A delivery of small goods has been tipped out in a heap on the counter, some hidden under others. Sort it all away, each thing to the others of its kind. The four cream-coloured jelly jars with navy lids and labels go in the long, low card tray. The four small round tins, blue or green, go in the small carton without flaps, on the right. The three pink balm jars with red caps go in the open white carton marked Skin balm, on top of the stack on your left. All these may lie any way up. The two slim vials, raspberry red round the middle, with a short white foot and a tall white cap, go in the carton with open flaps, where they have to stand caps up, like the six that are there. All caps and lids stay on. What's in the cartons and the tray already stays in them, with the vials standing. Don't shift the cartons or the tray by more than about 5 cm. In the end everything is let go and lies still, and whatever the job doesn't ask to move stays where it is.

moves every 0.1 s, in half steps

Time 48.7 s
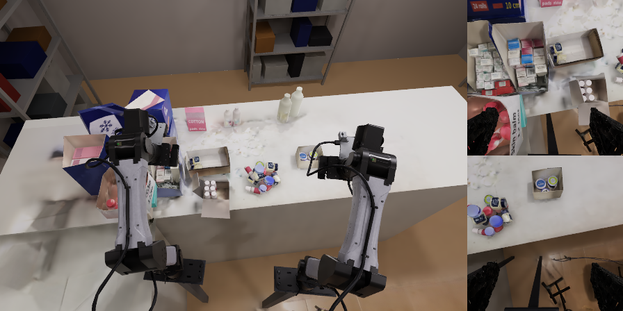C556 R575668352506588547600499491094 L438666364504587549600500493094

R484512509496496503494
R468526521493494506494
R437552541487490509491
R414576558482488512494
R396590572478492513491
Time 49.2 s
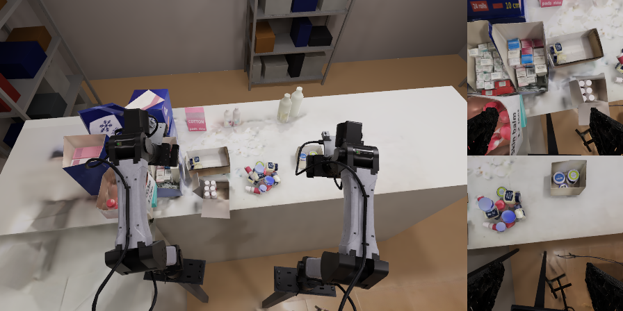C556 R563676358497592539600503501083 L438666364504587549600500493094

R394592579478496511494
R392592581477502507491
R392594581476506505493
R392592581478512500490
R391582586482514500494
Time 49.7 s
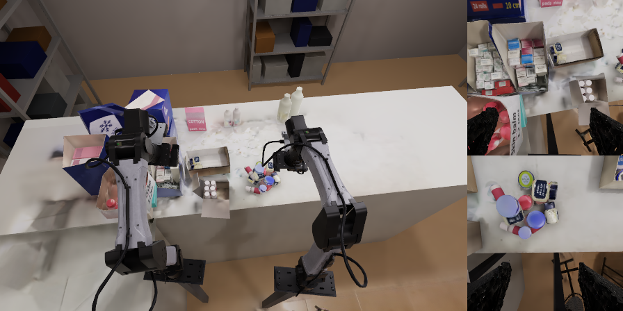C556 R539698372491598518600508505068 L438666364504587549600500493094

R397566584487516497491
R405558576487518497493
R432544555491518496490
R454532534491516496494
R482512512493512495500
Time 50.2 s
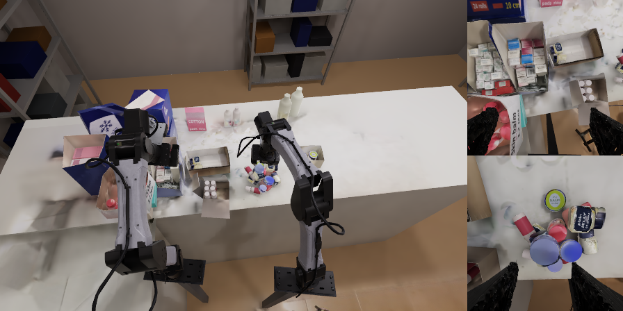C556 R523711386492599512600508499056 L438666364504587549600500493094

R495500505497508495500
R503496495495506495500
R502498491495504495500
R502498491495502495500
R502500491495502495500
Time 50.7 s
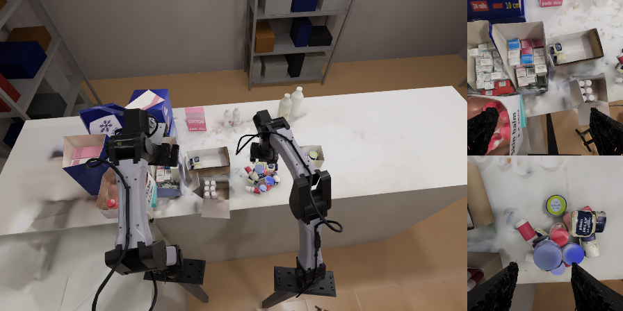C556 R522710387493599513600508496056 L438666364504587549600500493094

R502502491495502495500
R502504491495502495500
R503504493
R501502496
hold
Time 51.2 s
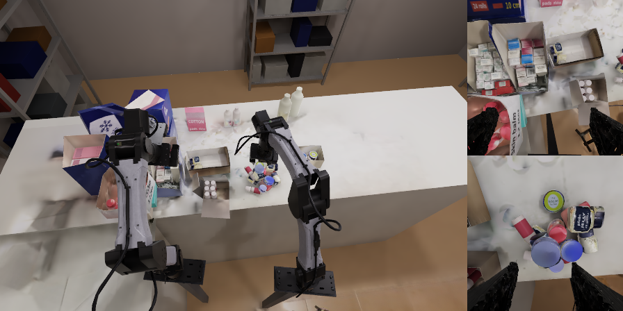C556 R522710386495599511600505495056 L438666364504587549600500493094

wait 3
R500520498494498499500
R501540494487498497500
R501554494485498495500
R499558494483498495500
R499548494485498497500
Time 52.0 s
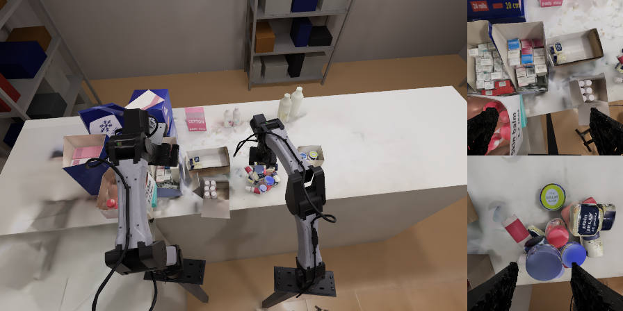C556 R523718385498600503600503494056 L438666364504587549600500493094

R499540494487498497500
R499524496493498497500
R499510496
hold
hold
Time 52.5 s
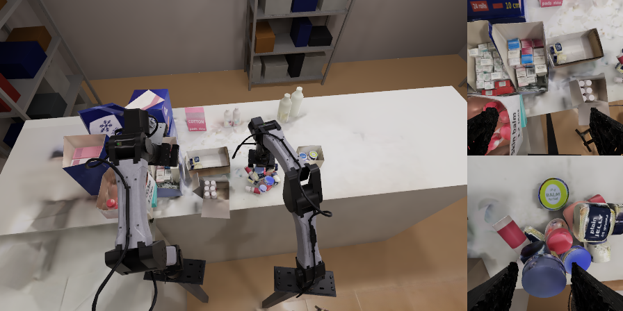C556 R522722385499600500600501495056 L438666364504587549600500493094

R502502498498498500474
R502500498498498500474
R502502498498498500486
R502502498498500500490
R502500498498500500490
R502502498498500500490
R502486498502500502490 L519510504498510502500
R502470498507500505490 L538522508497518505500
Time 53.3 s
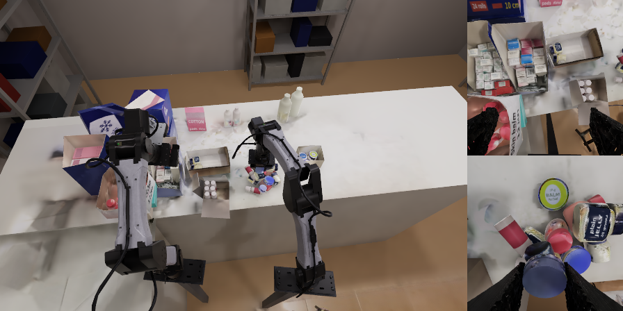C556 R522722385499600500600501495040 L439667365505587549600500491094

R509446502511508504490 L575546515492536510494
R515422505513518503490 L601560524491550514494
R555414521516542501490 L621572531489558518493
R592412538520564500490 L628578539490560520500
R637436554522588498490 L629584541493560524494
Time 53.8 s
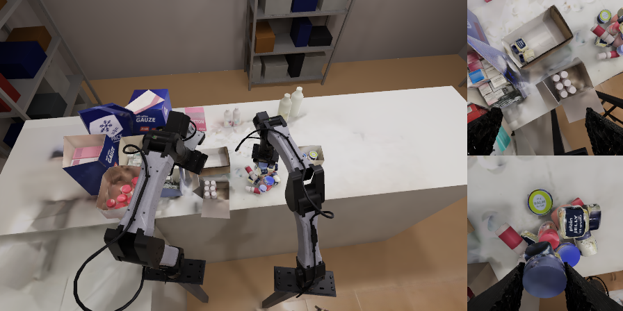C556 R529716389499600503597502478040 L464680367514592536590504456085

R666456562521602494490 L629582543495558524500
R669470568523606493490 L629582541497556525494
R662480573523604493490 L631580543499554523500
R658502574521602494490 L633578542500550522495
R658520572517602494490 L636570546502548522500
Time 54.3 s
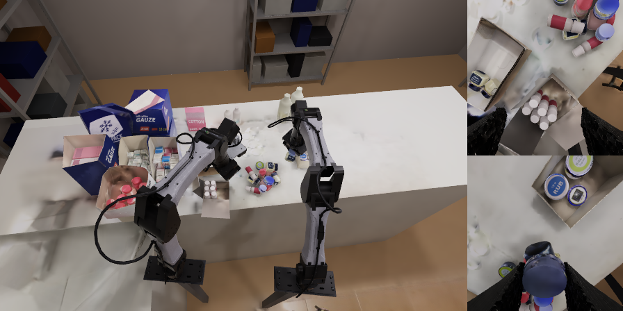C556 R562713402507599513565505424040 L491700372511597523565510425076

R650530563515596493490 L639562549504546522495
R643526559517590492490 L640564547504544522500
R604528538515570493490 L624562540504540520494
R570530522511552494490 L610560531502536520500
R537520511507532496490 L576542523501526516494
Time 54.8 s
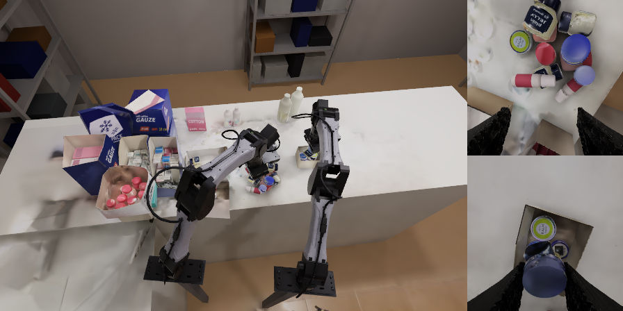C556 R583718410516598514526509404040 L519714380507597521542516411068

R522514510507520496490 L552528516501520514500
R517514511505514497490 L517516503498512513500
R515512511505510497490 L497508495497508513500
R515504513507508494490 L490506490496504511500
R515504513505506495490 L490506490496504511500
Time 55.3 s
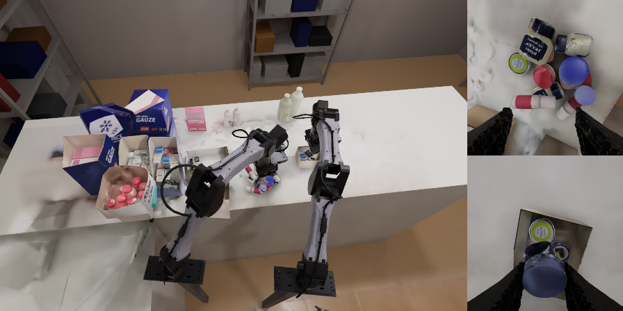C556 R584720410517598514521510403040 L525716383507597523537519409065

R512506510505504495490 L492506489496504511500
R507504507 L492506489496504509500
R503504505 L494508491496504509500
R501494504 L494508493495502507500
R500492502 L497506496
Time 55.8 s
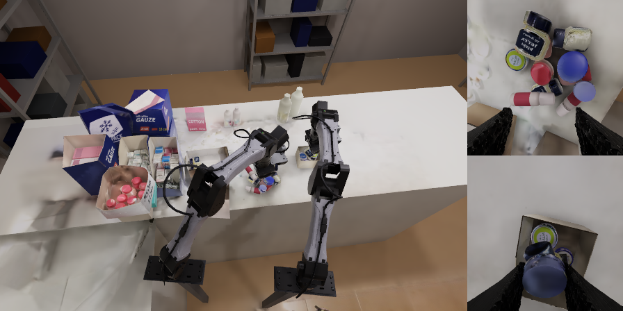C556 R585721412519597515519511403040 L524717382503598521535519408065

R500494500 L497502496
R500494498
R500494498
R500494498
R500494498
R500494498
R500494498
R500494498
R500496498
R500496498
R498494498
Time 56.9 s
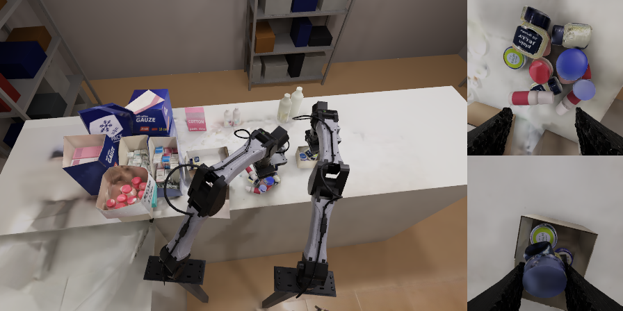C556 R585722411519597514519511402040 L523717381502598520534518408065

R498492500
R500490500
R500490500
R500492502
R498492500
R500492500
R500494500
R500496502
hold
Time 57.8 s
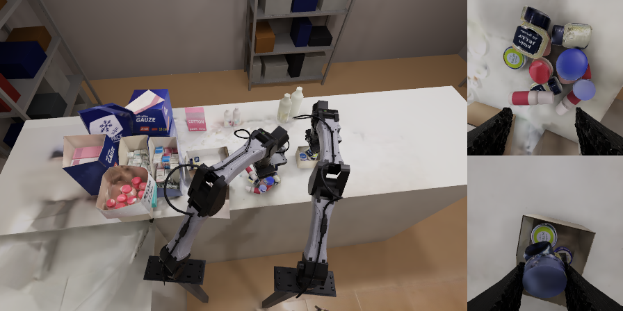C556 R585720411519597515519512403040 L523717381502598520534518408065

hold
hold
R500496502 L500496500502488498500
R498486502 L498492498503474495500
R500466502504500501490 L495486495506450491491
R500454502506500499490 L491478494508428488491
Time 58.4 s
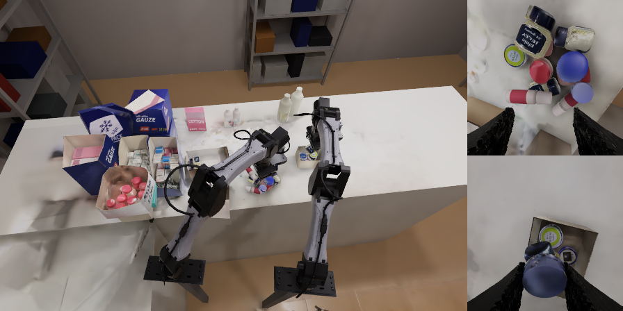C556 R585716413519596520519516403040 L524717381501598521545518413059

R493446485502498500490 L484472491511410483491
R489428474504498499490 L482462489514396481495
R478432451496498503490 L480468490516390478493
R468436433489498508490 L480478494520386476495
R459464417482498512490 L481498498519386474493
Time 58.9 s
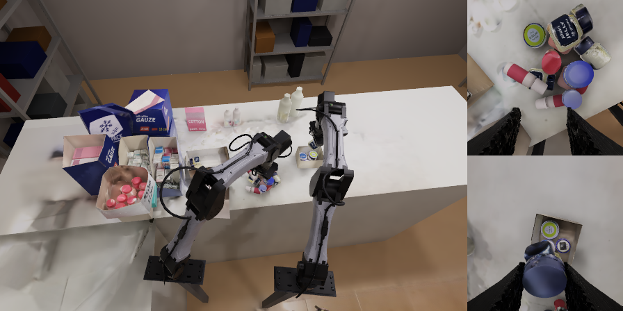C556 R585703408520595523520519404040 L522715378496597525587516453048

R449498410473498516490 L487510505521384473495
R438524405473498518490 L494510511526384468493
R433528410479498519490 L499510515530384467495
R431538414486498519490 L499508515530390467493
R437542433495498517490 L499502516530396467495
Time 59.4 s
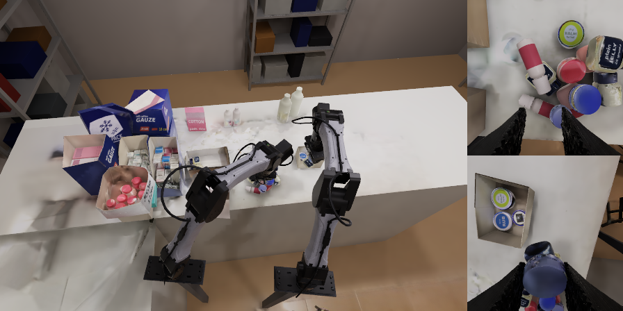C556 R576707387512599506521503402040 L521721377490595530598505517037

R449574459498502519490 L497498517527416472493
R459604480496504519490 L495496515524432477495
R469620500496506519490 L495492513519456484500
R476622513496508519490 L494486511514472489500
R481596518497508517490 L494482511511484494500
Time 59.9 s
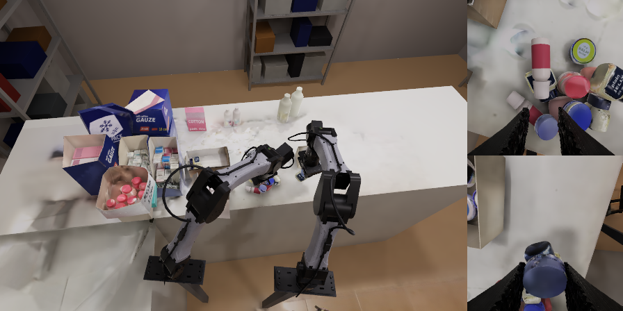C556 R571723382505600503520502402040 L521723378488593534588494547031

R485584517495506515490 L494482509511488496500
R487574509493506514490 L494482509510492498500
R488568500490504512490 L494482509510494498500
R489558494490504510490 L495484505508496498500
R490550492487504509490 L495488503506498499500
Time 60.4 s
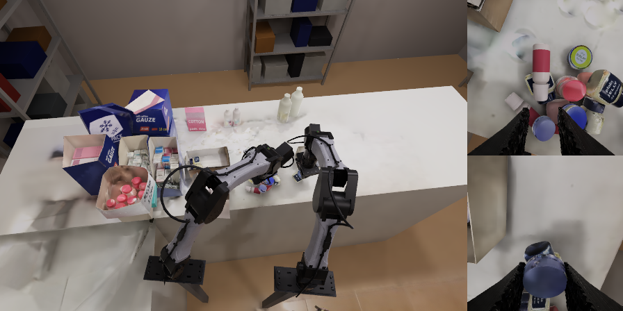C556 R570729384502600505519504402040 L520721379488592537586491550031

R490544490487504509490 L496494503
R490542490487504509490
R490540490487504509490 L500504500
R490540490487504509490 L500506498
R492534491489504508490 L500506498
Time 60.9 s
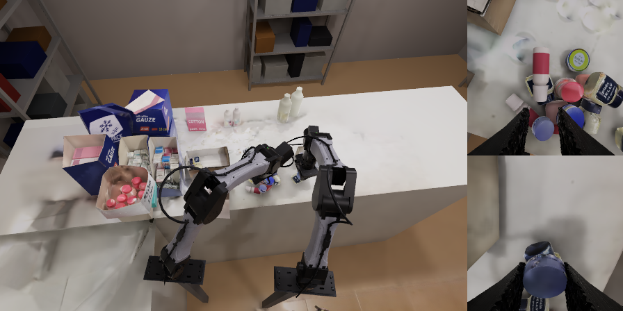C556 R569733384501600501518501402040 L520720379488592538586490550031

R494518493493502506490 L500504498
R499504496
hold
R502498498
hold
